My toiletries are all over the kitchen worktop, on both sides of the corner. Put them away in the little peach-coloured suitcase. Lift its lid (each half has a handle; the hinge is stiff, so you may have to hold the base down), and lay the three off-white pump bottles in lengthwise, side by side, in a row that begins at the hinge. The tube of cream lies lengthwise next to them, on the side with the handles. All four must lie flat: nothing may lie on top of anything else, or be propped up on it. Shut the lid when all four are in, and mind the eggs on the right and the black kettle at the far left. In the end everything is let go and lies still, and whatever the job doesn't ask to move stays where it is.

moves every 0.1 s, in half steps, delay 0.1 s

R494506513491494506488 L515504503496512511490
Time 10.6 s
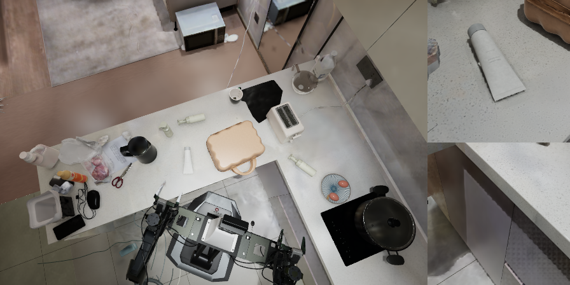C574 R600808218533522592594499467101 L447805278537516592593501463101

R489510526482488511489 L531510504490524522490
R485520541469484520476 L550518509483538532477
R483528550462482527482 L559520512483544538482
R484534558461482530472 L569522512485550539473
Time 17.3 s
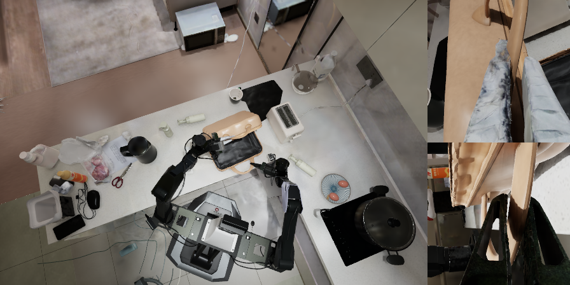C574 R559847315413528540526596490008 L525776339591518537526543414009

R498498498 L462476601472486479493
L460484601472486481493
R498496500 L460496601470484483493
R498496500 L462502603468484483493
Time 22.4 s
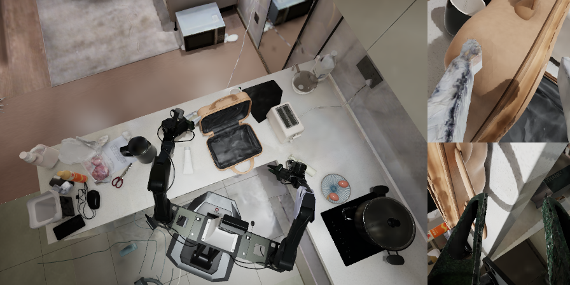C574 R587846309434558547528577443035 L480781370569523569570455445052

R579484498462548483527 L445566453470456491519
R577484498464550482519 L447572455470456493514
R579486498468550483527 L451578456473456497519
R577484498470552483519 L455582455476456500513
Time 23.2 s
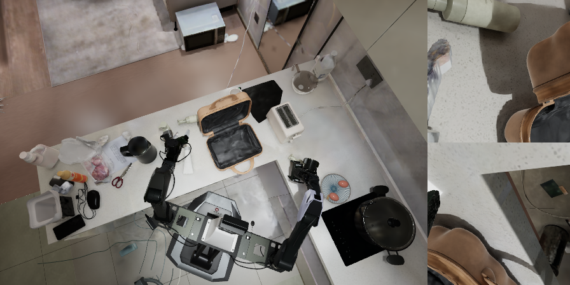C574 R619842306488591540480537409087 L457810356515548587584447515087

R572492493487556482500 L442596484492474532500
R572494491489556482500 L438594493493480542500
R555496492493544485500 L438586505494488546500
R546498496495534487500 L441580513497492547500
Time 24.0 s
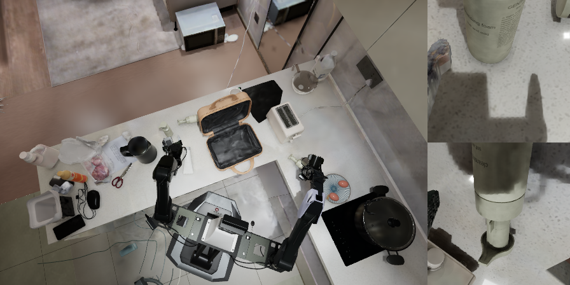C574 R639839304525593527440537430087 L436837357473545585594495533087

R500504498 L489514504499500508500
L494506501
hold
hold
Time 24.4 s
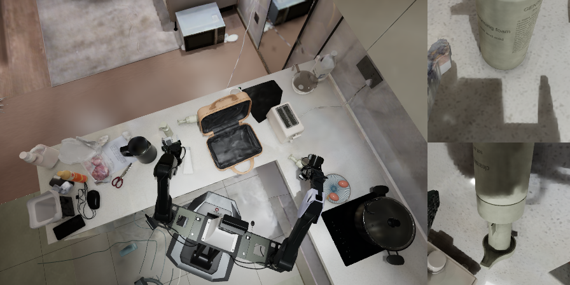C574 R640839304526593527439537430087 L434838358470543585594499533087

hold
R507522507 L493512518
R513542516 L486522537
R520560521498500498490 L480528555500498500492
R520570521498500498490 L478528557500498500492
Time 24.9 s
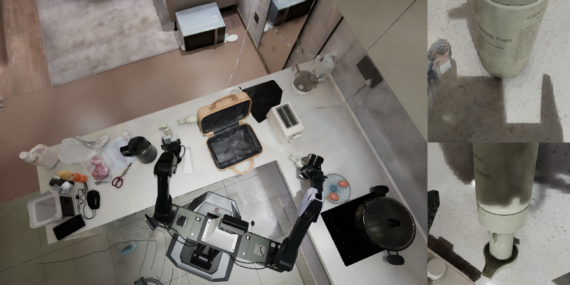C574 R641843306526593527439537430086 L432841362470543585594499533086

R518562519498500498485 L483522550500500500486
R513554514496500499490 L485518539500500500490
R510538510498498500489 L489512530502500500489
R507532507498498500494 L492510524502500500493
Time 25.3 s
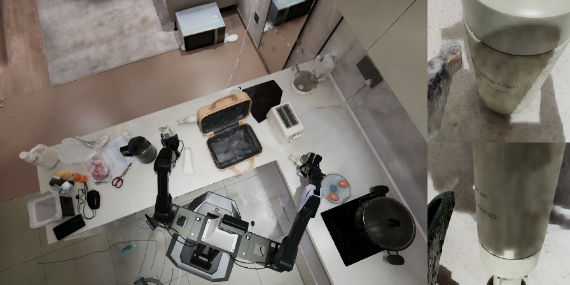C574 R644852309527593526439538430068 L429845371470543585594499533073

R505520503498500500460 L496506513500500500460
R501508504500500500460 L499502506500500500460
R498502502500498500460 L501498504500500500460
R498502500500498500460 L498498502500500502460
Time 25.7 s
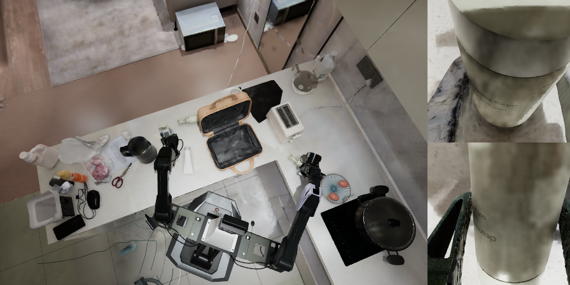C574 R645855310527593525439537430048 L428846373471543585594499533048

R498502502500500500460 L500498502500500500460
R498502500500500500460 L498498502500498500460
hold
hold
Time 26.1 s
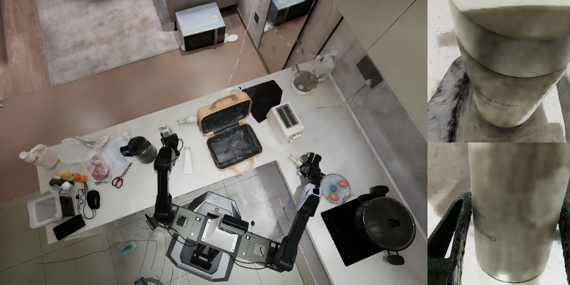C574 R645855310527593525439537430047 L428846373470543585594500533048

L500472502502500500490
L500448502504500499490
L519428490503500493490
L538412485503500485490
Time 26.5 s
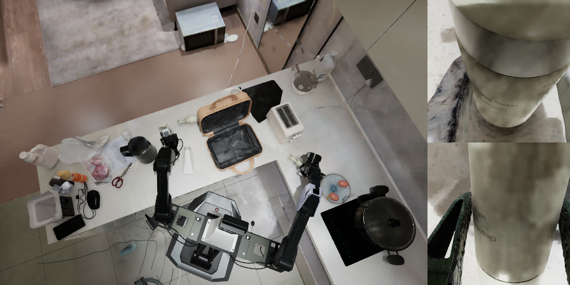C574 R645855310527593526439537430047 L428844372470546583594500534048

L568418469497498474490
L590430459494498467490
L603440455493500465490
L605444454495500464490
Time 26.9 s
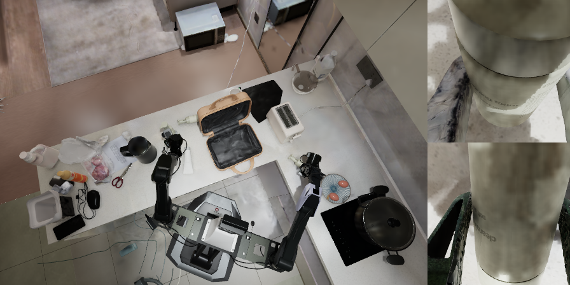C574 R645855310527593526439537430047 L440833364476556579591485538048

L605452454493498465490
L605458454493496465490
L608462458493496465490
L608464460491494463490
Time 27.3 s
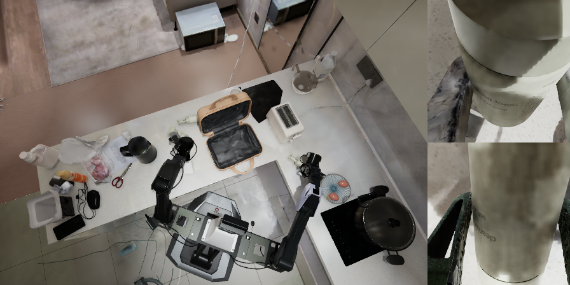C574 R645855310527593526439537430047 L459828354488567573583466544048

L610468466493492461490
L611470473495490460490
L611478484497484460490
L611484494498480458490
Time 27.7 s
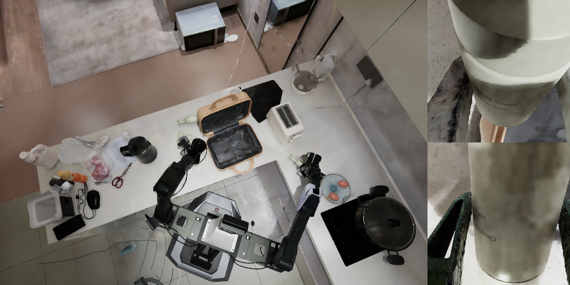C574 R645855310527593526439537430047 L479824347500573568566449555048

L608492502500478457490
L607494507501478459490
L606498513503476459490
L605500515502474457490
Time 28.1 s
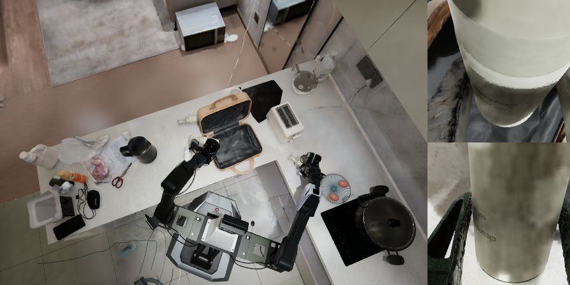C574 R645855310527593526439537430047 L498824347509573568538435566048

L603504518502474457490
L601504520502474457490
L600508522504474457490
L598510523504474457490
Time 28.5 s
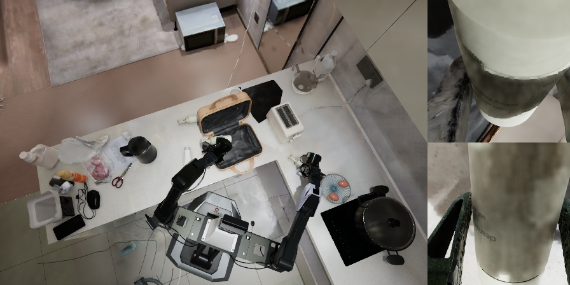C574 R645855310527593526439537430047 L517826351516569570503428570048

L579522518504480465490
L559530513503486473490
L530534509503492485490
L515532503503498493490
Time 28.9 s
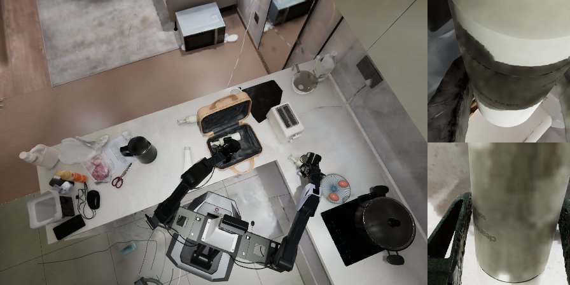C574 R645855310527593526439537430047 L530833353520565573478430568048

L504514501
hold
L504488501
L505486503
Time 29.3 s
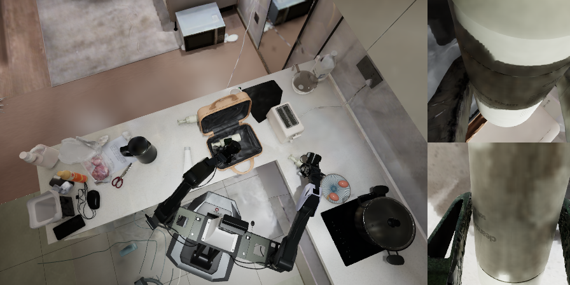C574 R645855310527593526439537430047 L530837353520565573478430568048

L504486501
L502488502
L502492502
hold
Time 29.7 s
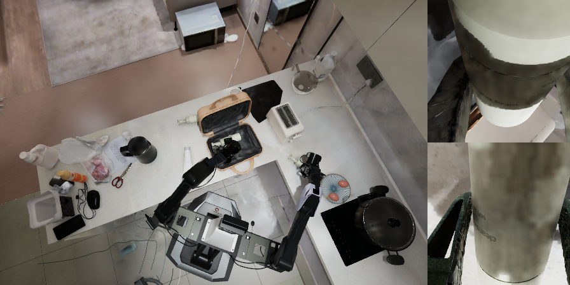C574 R645855310527593526439537430047 L531836354520564574477430567048

hold
hold
R499474494 L506520511
R498450488 L510540523
R476424492504494501490 L512554530
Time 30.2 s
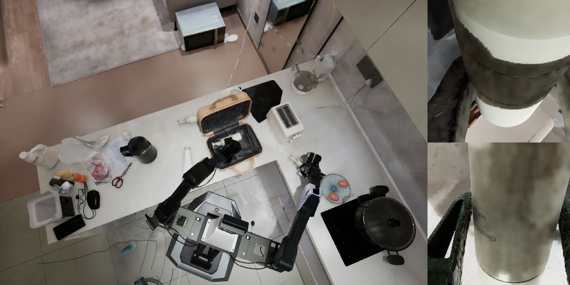C574 R645855309527593524439536429047 L532837355521563574476430567048

R457402508512488500490 L506560531
R427394532520480498490 L503548528
R397400547524474500490 L504532524502500500490
R382414552527470501490 L504520520
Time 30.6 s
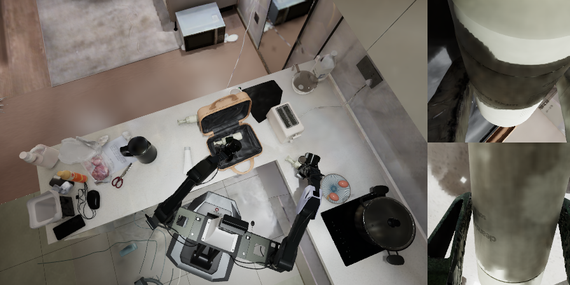C574 R636846308523594527443535426047 L534847359521564574477430568048

R379422551527468501490 L503516516
R383428548529468501490 L500510510502498500514
R383430548529470501490 L499504506502500500511
R382434546528470499490 L497500505500500500509
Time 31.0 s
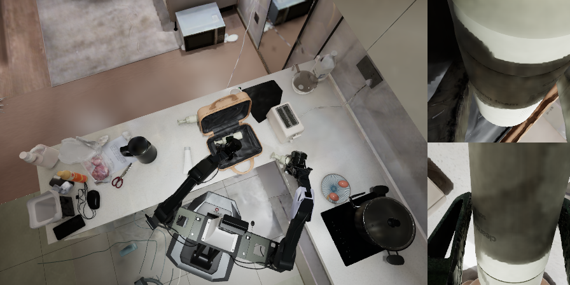C574 R614838316514590542458544421047 L535850361522563574476430567052

R381436548530468497490 L496504501
R378440547532466496490 L489498486
R380444542530466497490 L486486468
R379446541530466495490 L480454459499504506500
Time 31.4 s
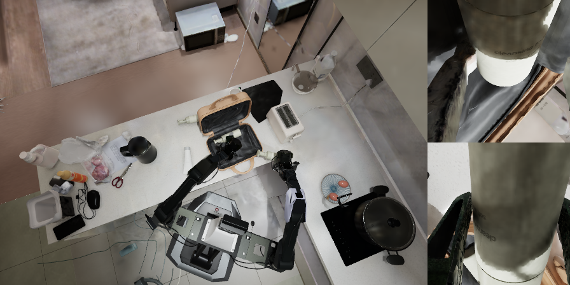C574 R593833324505582557476556421047 L534847361522562575475429566056

R379448541530466495490 L480432455499508508500
R377452539530466495490 L459436463500526520500
R376460535528468495490 L440454470498542535500
R374466533528468495490 L423474480499546539500
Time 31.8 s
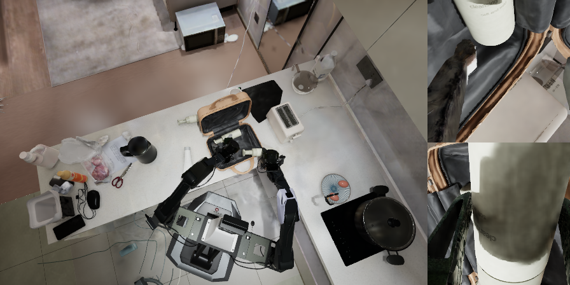C574 R571829330494573568496568427047 L530834353526564573491427567056

R374468533528468497490 L416482487501546538500
R374472531528468499490 L416488487503548538500
R375478529528470499490 L419488491505550536500
R396494523524476500490 L419492492508550535508
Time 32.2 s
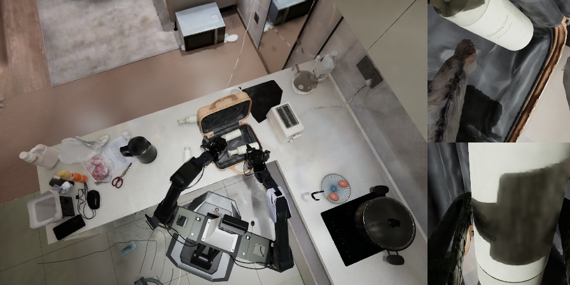C574 R549827336481563576513578439047 L516830351534569564535428560056

R418510519520480500490 L418494495510550533508
R457522512513490502490 L422502496510552531512
R485524509509498502490 L423504500512552530509
R497504507507500503490 L427510503513552528512
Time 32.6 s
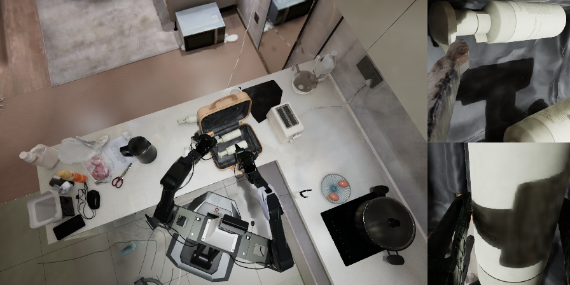C574 R535833338473557578520582447047 L502827350542571556570435531067

R499482508507500503490 L430512505513552526508
R500466510509500502490 L432516508515554526511
R500460512509502502490 L435518510519556525508
R500460512509502502490 L440520515522556522511
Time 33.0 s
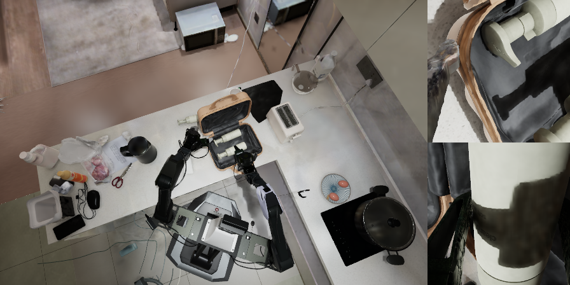C574 R535837337473558577521581446047 L491827351550572547585449488079

R500462512509500504490 L443522521524554520508
R501468508509500502490 L447526524524550518505
R501478506 L450528527523546516500
R502490502 L451528533523542514500
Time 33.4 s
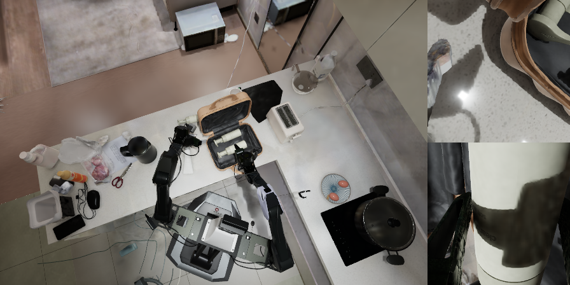C574 R535834338472555579519584449047 L482829355558571540577468445086

L452528537525538514500
L450532548529538515500
L449534556533540516500
L449538566533536516500
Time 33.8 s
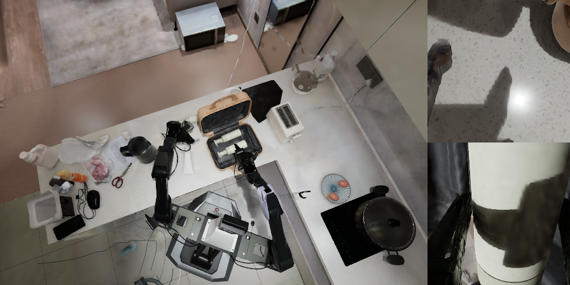C574 R535833338472554579519584449047 L473833363563568538558492419086

L450542570535534516500
L452542570535530514500
L454544570533526514500
L461538556526520511500
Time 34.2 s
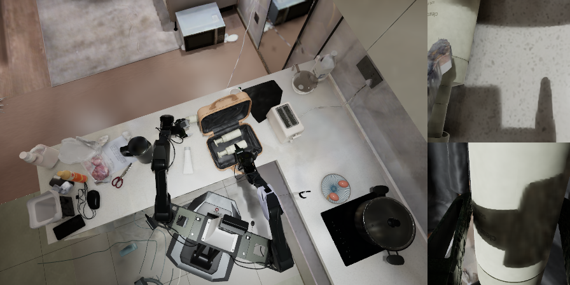C574 R535833338472554579519584449047 L465838377565564541535522409086

L472532546520516509500
L479526530513510506500
L484520523511508504500
L490516510504504501500
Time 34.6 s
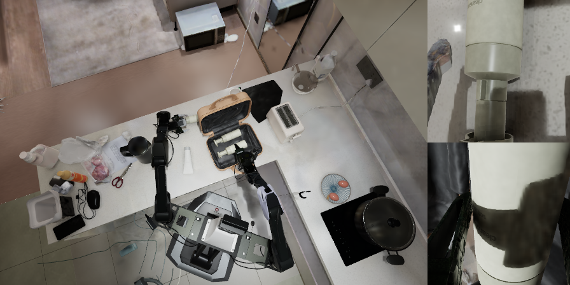C574 R535833338472554579519584449047 L460842386566562544524538411086

L492512503
L496510499
L497508496
L497510496
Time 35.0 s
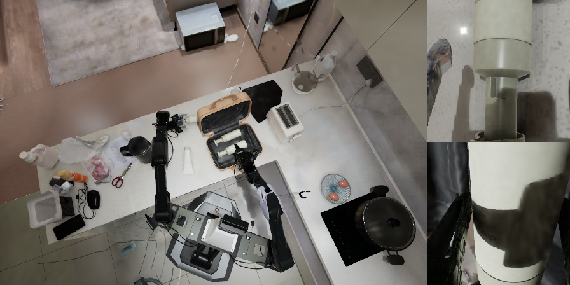C574 R535833338472554579519584449047 L459843387566561544523540411086

L497510496
L497508496
L500504498
hold
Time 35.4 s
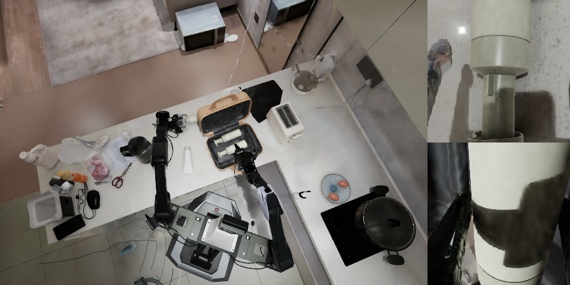C574 R535833338472554579519584449047 L459844387566561544523539411086

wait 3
R495520517500502500490 L514516512
R490542532502504500490 L529530523500504500500
R483570542502506500490 L540542531500504500492
R483594540498506500490 L547546532500504498492
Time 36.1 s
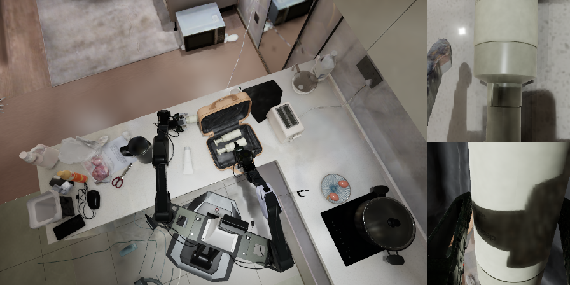C574 R534833343474551582518586453047 L461847390566561543523539411086

R483590530 L540536527500504498485
R486580521496502499490 L528528521500504500488
R490558514 L519516515500502500488
R494542509 L514510512502500500492
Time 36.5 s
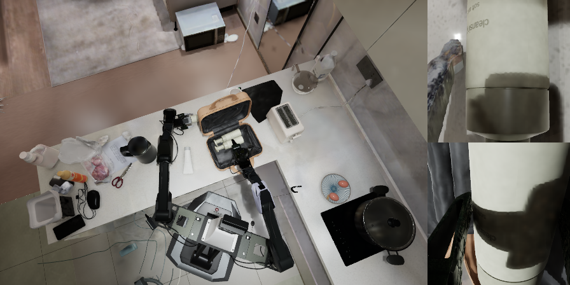C574 R532844350475550583517586453047 L468854394568561541521538410071

R496530503496502499514 L509504506502500500460
R498518498498502500513 L507502503500500500460
R497512496498500500511 L503498504500500500460
R497510496 L504498501500500500460
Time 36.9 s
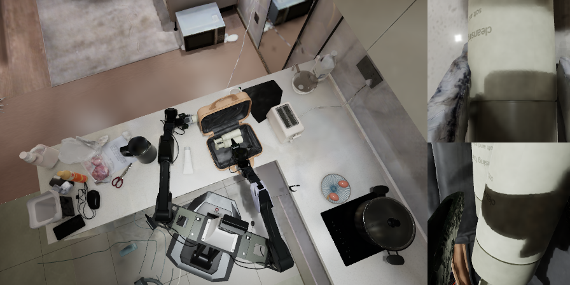C574 R531847351476551583517586452059 L469855395568561541521538410048

R498508498 L502498502502500502460
R498508498 L502498502502500502460
R497508496
R500506498
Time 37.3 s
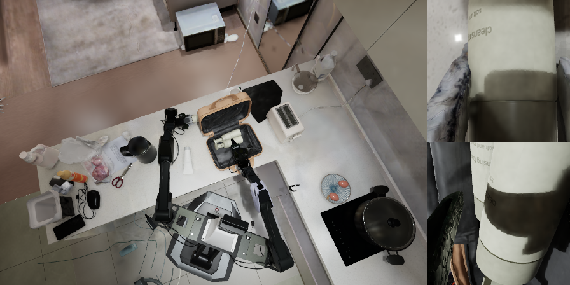C574 R531847351476551583517586452059 L469855395568561541521538410048

R500506498
R503500493 L501474494
R504494487 L500450490502500500490
R505484481 L489434476504504511490
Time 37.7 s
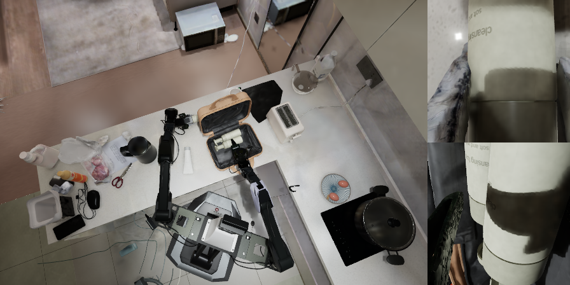C574 R532849350476552582517586451059 L469854394567562541521537410048

R506472479 L480424469508506523490
R509460472 L472430456509510539490
R510452466 L466446447509516551490
R513436469496498501500 L472458436505520552490
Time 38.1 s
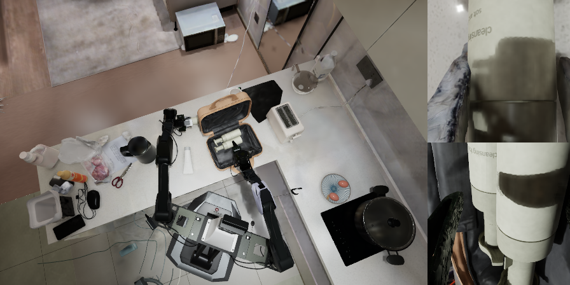C574 R533845346476551582517586451059 L464846387553575540507543410048

R511426472494494503500 L479462433503522550490
R528426462489478508492 L489456429500526543490
R546432451486464511492 L498452425498528535490
R579446445488460510484 L513442416496528525490
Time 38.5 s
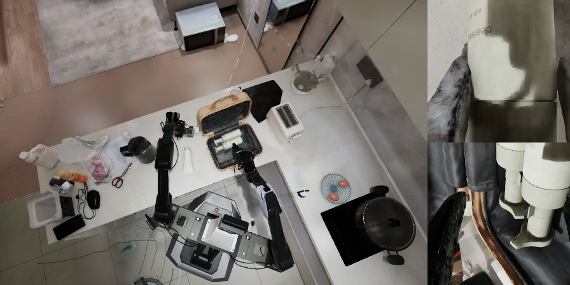C574 R533834338463554575519584449054 L459842373530590532476539411048

R591454445492458514488 L524436408495530519490
R594476438497458517485 L544430407497526507490
R594490438501458518490 L557428410499520496490
R593512440507464515495 L571434424501510484490
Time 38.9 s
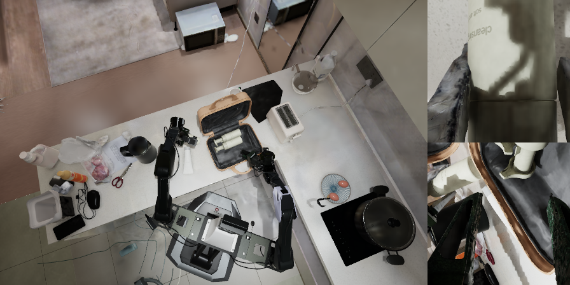C574 R546827326434550556527585455035 L464832355525594523457532416048

R593530442508470513500 L578442439502498475490
R586554446514472510500 L589454455503488471490
R583570452518476509500 L597462462504482469490
R566578461514484508500 L608474466504480469490
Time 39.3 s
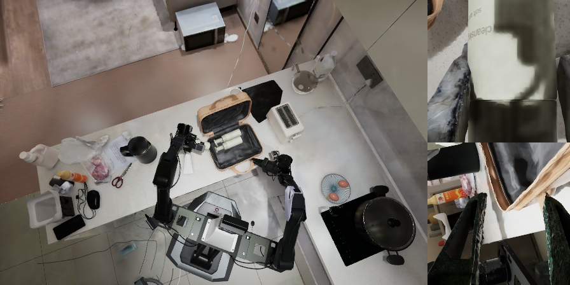C574 R561830316418537543529592475032 L479823344538589524467538413048

R549576469509490504500 L612482467505480471490
R531558478507494503500 L613492471505478471490
R521546482505496503500 L613494473507476470490
R512530488 L611498475506476468490
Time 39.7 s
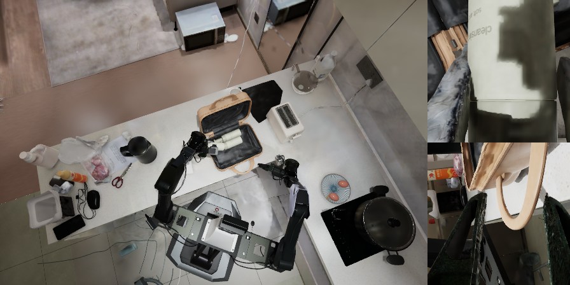C574 R569840311414531540528595486032 L500822338549581534492543410048

R506520491 L613500475504476467490
R503512493 L610508478504476467490
R501508494 L608514478504476467490
R501508494 L584526482503480471490
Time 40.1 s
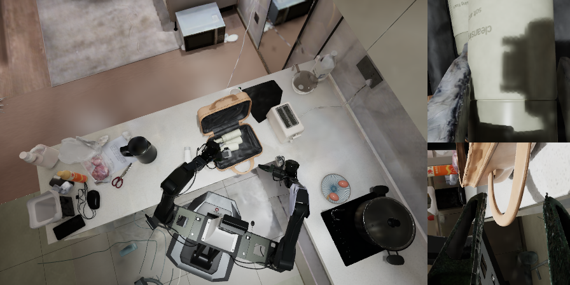C574 R570842310413530540527595487032 L521824334556568547520543412048

R501508496 L563536486502488477490
R501506496 L530540495502494487490
R502504498 L510538500
L503516504
